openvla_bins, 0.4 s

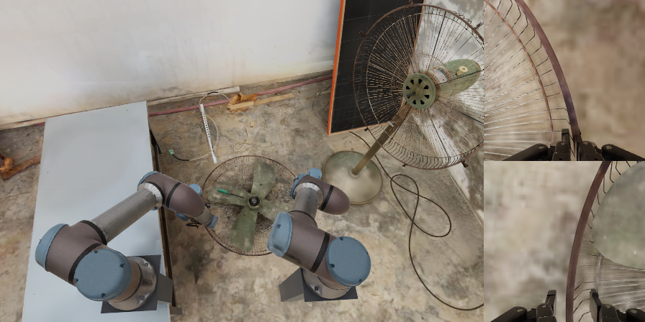R 404 224 1827, 0 49 87, -99 10 -6, 40. L -256 307 1776, 0 48 88, -100 3 -1, 7. Camera 1339, 0 -49 -87

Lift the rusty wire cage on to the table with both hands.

127 127 127 128 128 128 0 128 127 127 128 128 128 1
